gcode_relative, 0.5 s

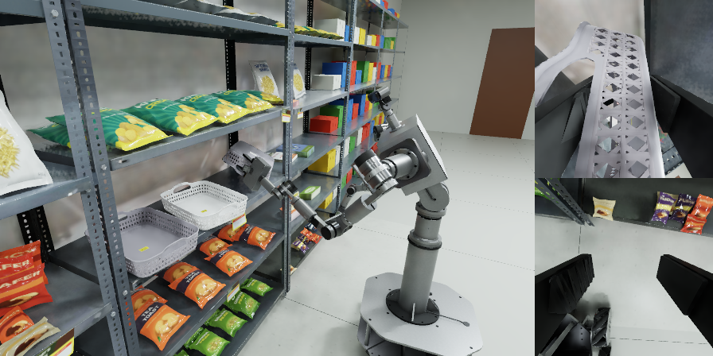R 525 -426 -423, 32 -3 -95, 0 -100 3, 72. L 903 107 142, 82 -49 30, -43 -18 88, 49. Base. Head 26 32. Camera 203 1488 615, 36 -87 -34, -92 -38 0

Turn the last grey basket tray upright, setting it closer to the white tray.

T2 G91 G1 X-38.8 Y6.6 Z26.9 A5.3 B-18.6 C6.4 S5.3
